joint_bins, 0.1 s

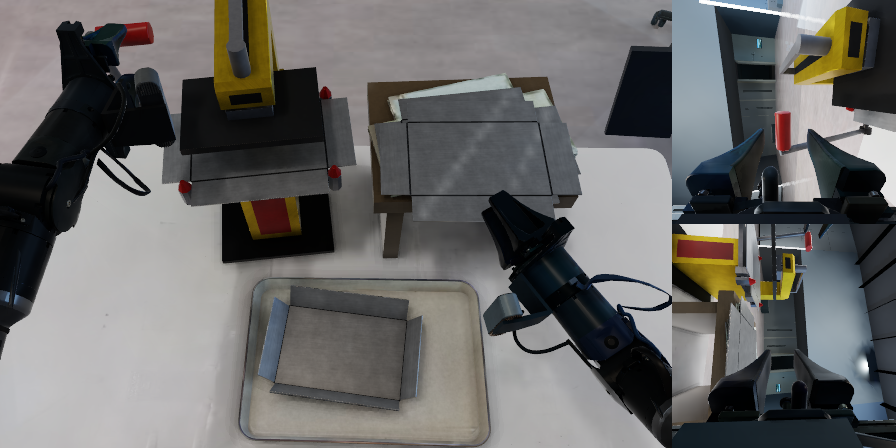R joints 9 75 -29 -32 -51 -67, 347 -160 289, 83 55 7, -5 -5 100, 28. L joints -6 80 -81 4 17 84, 453 265 424, 97 -7 -22, -22 -1 -98, 54. Camera -3 2 878, 49 4 -87, 3 -100 -3

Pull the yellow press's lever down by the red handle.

113 124 128 113 126 139 71 128 128 129 126 128 130 140
